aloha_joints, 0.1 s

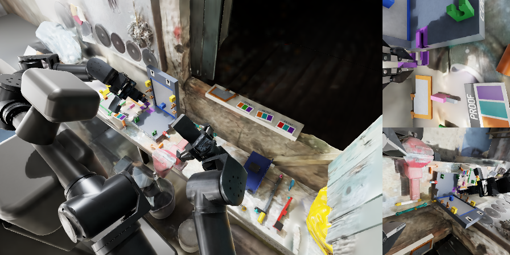R joints 21 -66 -30 -149 -34 36 53, 334 -180 244, 32 73 -60, 92 -11 37, 107. L joints -50 66 -61 -114 -62 -37 -59, 470 263 63, 52 0 -85, 1 100 1, 10. Camera 12 -461 824, 48 41 -77, 65 -76 0
[-0.865, 1.150, -1.069, -1.983, -1.090, -0.640, -1.032, 0.09, 0.367, -1.147, -0.522, -2.608, -0.591, 0.633, 0.928, 1.00]

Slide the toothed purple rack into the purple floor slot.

[-0.855, 1.132, -1.073, -1.981, -1.085, -0.619, -1.051, 0.00, 0.367, -1.147, -0.522, -2.608, -0.591, 0.633, 0.928, 1.00]
